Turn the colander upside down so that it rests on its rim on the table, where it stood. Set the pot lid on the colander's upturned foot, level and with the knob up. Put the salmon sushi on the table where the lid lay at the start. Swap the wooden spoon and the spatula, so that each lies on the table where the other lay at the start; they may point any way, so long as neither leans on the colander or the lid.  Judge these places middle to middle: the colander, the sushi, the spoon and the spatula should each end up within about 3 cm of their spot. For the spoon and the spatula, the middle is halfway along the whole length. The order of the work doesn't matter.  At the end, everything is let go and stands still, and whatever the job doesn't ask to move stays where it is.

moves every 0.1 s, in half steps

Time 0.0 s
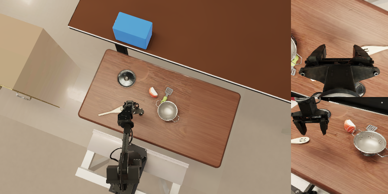C578 R488749282508600502400508498052

R509502506496504501495
R516502516494506502495
R538506527490514502490
R555510537482520503490
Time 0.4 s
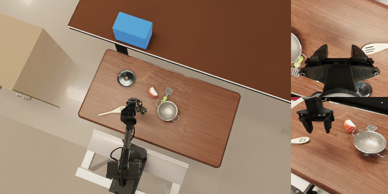C578 R492749284508600496400508503042

R572516547477528506490
R581518553474532508494
R587520554472532510500
R587522554474532511500
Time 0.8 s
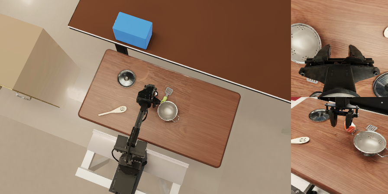C578 R507751294500597477403505523035

R585524555476532512500
R585526555476534512500
R578532548479530512500
R570538544482526513500
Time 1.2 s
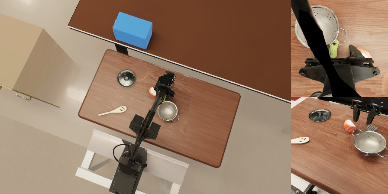C578 R523754304485592464409501540035

R548534530487518509500
R532530521492512506500
R512518511497506502500
R503510508
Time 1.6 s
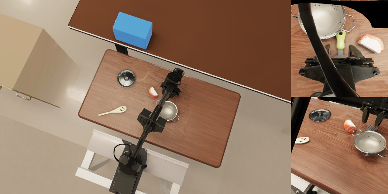C578 R528758307479589460411500546035

R499504506
R502504506
R501504504
R499504506
R499502506
R500502503
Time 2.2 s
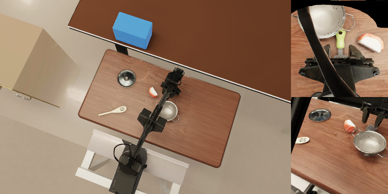C578 R528758307479589460412500547035

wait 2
R496506498
R495510493502500499500
R492520489
R490530485
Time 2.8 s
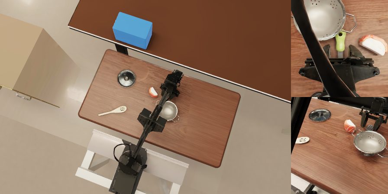C578 R527763305478589459412500547035

R492526489
R493516490
R496504498502500499495
R497502500502500499495
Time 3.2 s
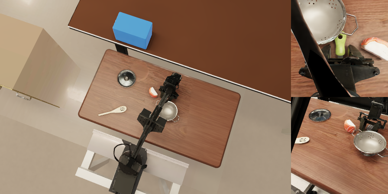C578 R526766304478588459412500548032

R498500501502498499490
R500498500502498499490
R500500500502498499490
R500500500502500499490
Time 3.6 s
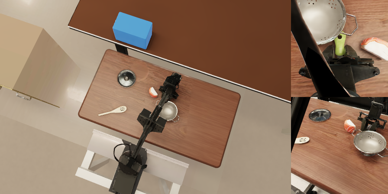C578 R526766304478589459412500548019

R500500500502500499490
R500500500500500500491
R500500500500500500495
R500500500500500500495
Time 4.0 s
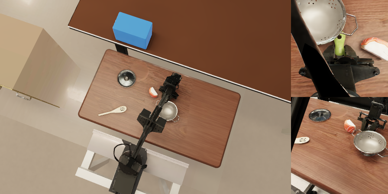C578 R526766304478589460412500548017

R502498506498500501495
R504498512497500502505
R504478524498494501500
R504462529497488500500
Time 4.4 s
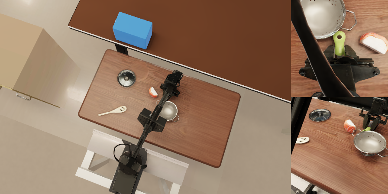C578 R528762307479590461412500548018

R479446512499476498500
R453436496499464498500
R417452475496444498500
R394456472505430497500
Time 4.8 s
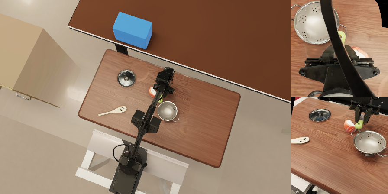C578 R518755304489588454403500523018

R385472466503426498500
R386478463502424499500
R410490470502438499500
R431500478500452500500
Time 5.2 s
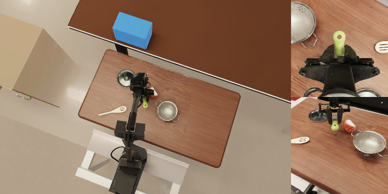C578 R498753298509589455402499479018

R462526488499474498500
R484548494498490497500
R496550498
R499544498
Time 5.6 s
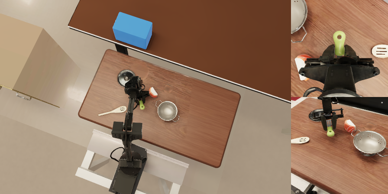C578 R495759297512590458404500472018

R499540498
R499532498
R499522498
R499514498
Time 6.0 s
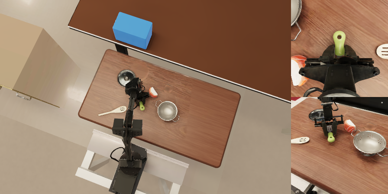C578 R495765297512589457404500472018

R500508500497498500517
R500504500497498500517
R500504500499498498511
hold
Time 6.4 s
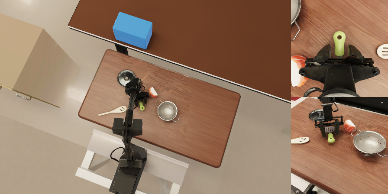C578 R495765297512589457404500472033

hold
hold
hold
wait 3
R499486508
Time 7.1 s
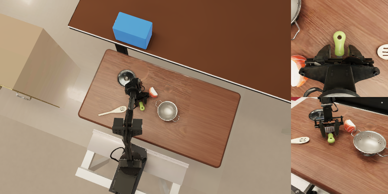C578 R495765297513589457404500471033

R498474514503500500500
R516460516500490497500
R534450510497482495500
R559454500489466491500
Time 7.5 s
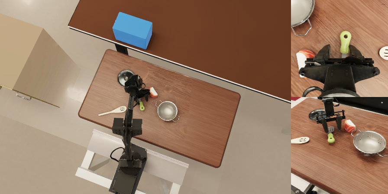C578 R497762299518588456407502464033

R578460486481452487500
R585466485478450486518
R586474486479454488518
R563482485484470492511
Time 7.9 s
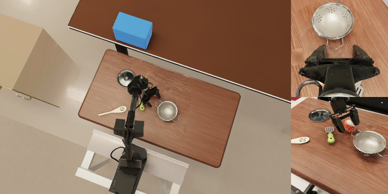C578 R513756297545577455429501430050

R540486487489484495500
R521490495494492499500
R510492498
R507494495
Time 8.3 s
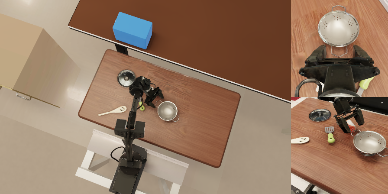C578 R516755296549575455433499426051

R506494498
R508494497
R507494495
R506494498
hold
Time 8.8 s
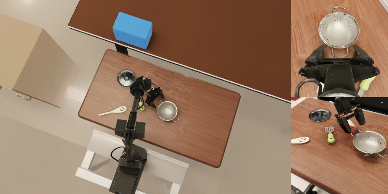C578 R517754296549575455433499426051

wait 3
R500512497500502500500
R500522497499504498500
R502534496
R503542493
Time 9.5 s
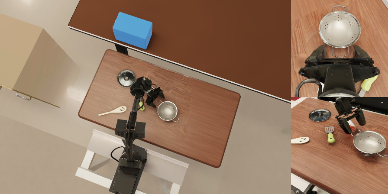C578 R517756296549576457433501426051

R504536492
R503530493
R500518497500502500495
R499512498500502500495
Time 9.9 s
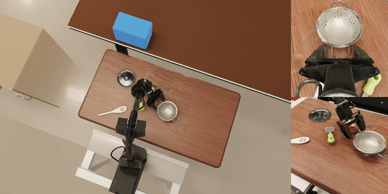C578 R518760295549576456433500426048

R500508500502502499490
R500510497499502498490
R499508498499502498490
R499508498500502500490
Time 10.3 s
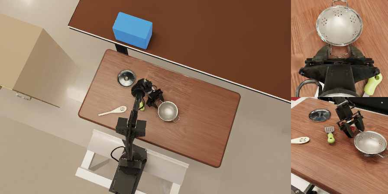C578 R518760295549576456432501426037

R499506498498500501490
R500504500500500500492
R499504498500500500495
R499504498500500500495
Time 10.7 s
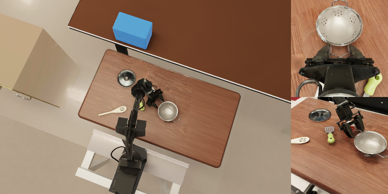C578 R518760295549575456432501426035

R500502500500500500505
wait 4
R500484503
R500466507502500499500
R500444503511512485500
R496422501520522473500
R502408496535538453500
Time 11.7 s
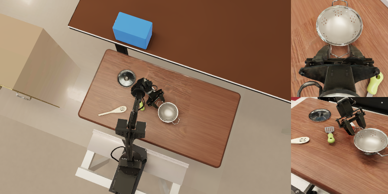C578 R519754294552572455424516437035

R510398490548552437500
R510418486557554431500
R508438484563552429500
R510458486569546432500
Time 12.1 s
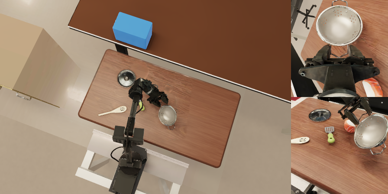C578 R522742292569559458431572488035

R510470490574540431500
R510474490580534434500
R510478490583530437500
R509476489586524442500
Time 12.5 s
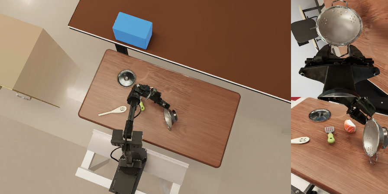C578 R526740289584542465478585549035

R509476491588520445500
R509476491592514450500
R510476490594510453500
R512478486588508462500
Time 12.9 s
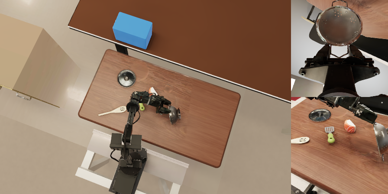C578 R529738287594527477512538592035

R514480485580506468500
R510498490555502481500
R508514494533500491500
R488526501517500503500
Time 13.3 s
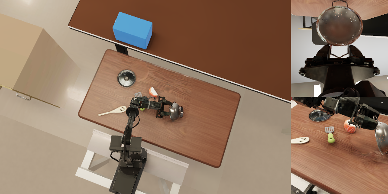C578 R530740286596523486515501599035

R472532505505500511500
R460534509505500514500
R452540512505500514500
R452544515503498515500
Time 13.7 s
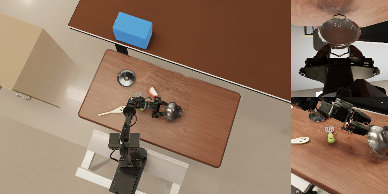C578 R524746287594530486515499599036

R456542514503498515500
R459544512505498514500
R464548511504498512500
R471548508501498512500
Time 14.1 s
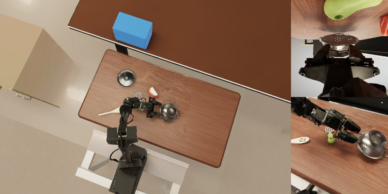C578 R518756288591539487515499599036

R476546507504500512500
R482536505504500509500
R486528505503500508500
R491516504
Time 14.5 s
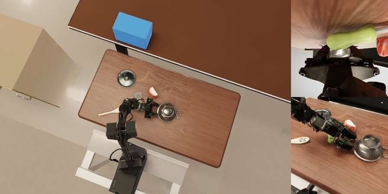C578 R516764289589544487514499599036

R493510505
R493504505502500503517
R493500505502500503517
R493494505503500500511
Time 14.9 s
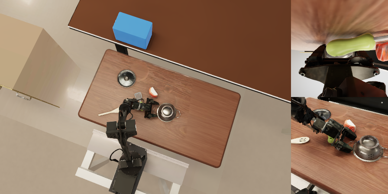C578 R515765289588545488514499599050

R493496505
R495496503
R493494505
R495496503
R497498502
R497498502
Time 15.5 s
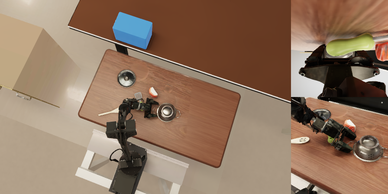C578 R515765289588545488515499599051

hold
hold
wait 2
R498486501
R496470501499500498500
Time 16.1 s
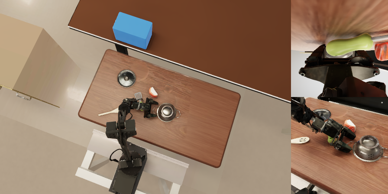C578 R514765289588546487515499599051

R469456497496500508500
R446446499494498519500
R411454502496492539500
R387466499495488555500
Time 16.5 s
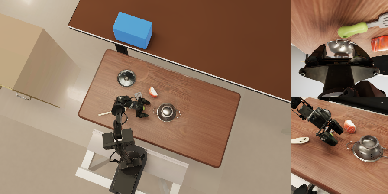C578 R501758288576563485513508599051

R371480498497480566495
R364492498501476570495
R365500492502472572490
R365500490503470571490
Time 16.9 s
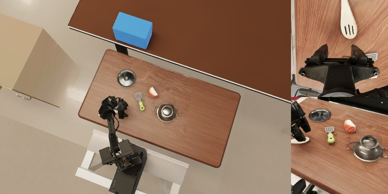C578 R474758287537593492494511599041

R384506489507472561490
R400514490508474553490
R435522487503482535492
R463520489500488517500
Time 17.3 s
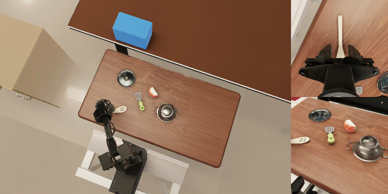C578 R455760286504600500478501597029

R485514493497494507500
R497508495
R503504498
R503504498
R503502498
hold
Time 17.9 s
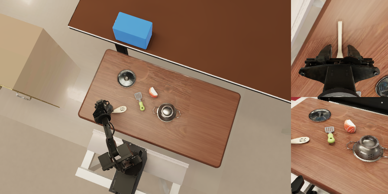C578 R454760285501600500476500597029

hold
hold
hold
R501506502
R501512502
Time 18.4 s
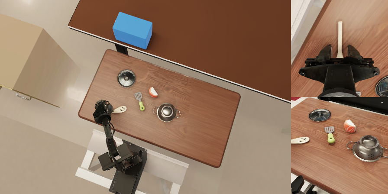C578 R454761285501600501475499597029

R501526502
R502540499
R504536495
R502526496
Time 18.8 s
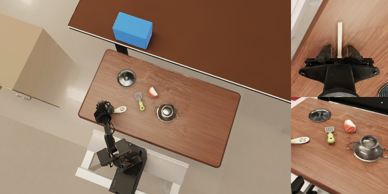C578 R454766286501600501475499597029

R502514499500500500495
R502506499500500500495
R500502497499500498490
R500502500499502498490
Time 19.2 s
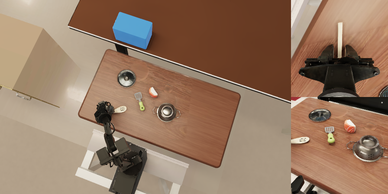C578 R454767285501600501475499597019

R502504499499500498490
R500502500499500498492
R500502500499502498493
R500502497497500500495
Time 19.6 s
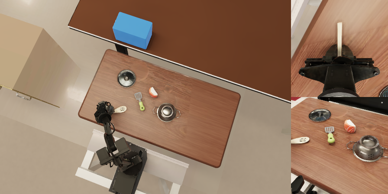C578 R454767285501600501475499597008

R500502500500500500495
R500502500500500500495
R502486503500500500495
R504470509503500500505
R522452514503498500500
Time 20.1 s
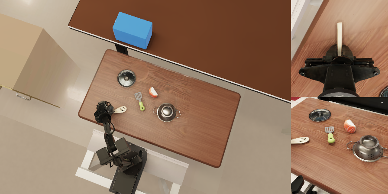C578 R454766285502600499474502597008

R540436518504498499500
R574436529506494501500
R603444538506490501500
R626468541502492499500
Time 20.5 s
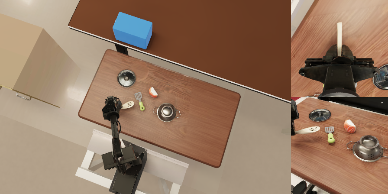C578 R464758288501600499466501594008

R636484541502492499500
R641492537500492497500
R643492536500492497500
R642494535499492498500
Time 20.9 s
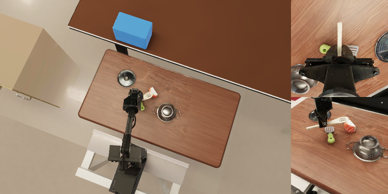C578 R489754297501600503455498589008

R642494535497492500500
R638494533499492498500
R633498529499492498500
R604506520498494501500
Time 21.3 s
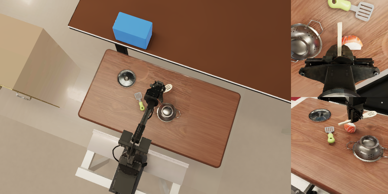C578 R516753305502600503446499584008

R580512512498496501500
R546532502
R520546498
R509546496
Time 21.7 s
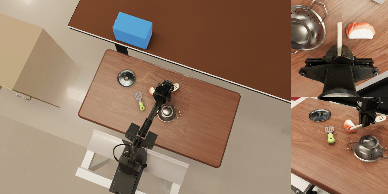C578 R523760307501600501445500584008

R505540497
R504532499501502502500
R503526498
R506516498
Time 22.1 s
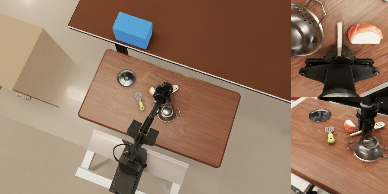C578 R523766307501600501445500584008

R506510498
R506504498503500500516
R506500498503500500516
R506498498502500499511
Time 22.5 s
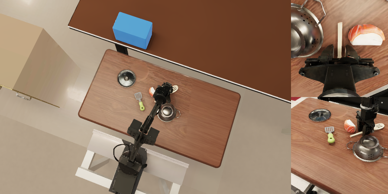C578 R523767307501600501444500583022

R505498497
R506498498
R506498498
R506498498
R504498499
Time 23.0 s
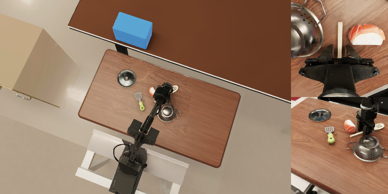C578 R523767307502600501444500583023

R503498498
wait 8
R502484503
R503468505503500498500
R501452504503498498500
